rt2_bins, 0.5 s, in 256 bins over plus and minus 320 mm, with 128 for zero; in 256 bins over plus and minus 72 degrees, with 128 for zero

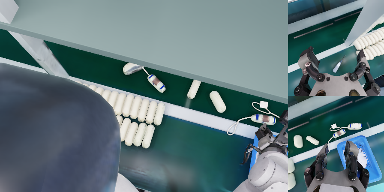R 385 -473 168, 71 -22 -67, -33 -94 -5, 52. L 362 448 232, 77 -31 -57, -37 -93 1, 121. Camera 149 -101 961, 28 8 -96, 27 -96 0

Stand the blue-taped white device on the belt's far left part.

0 139 122 118 130 135 75 149 128 128 128 128 128 128 0
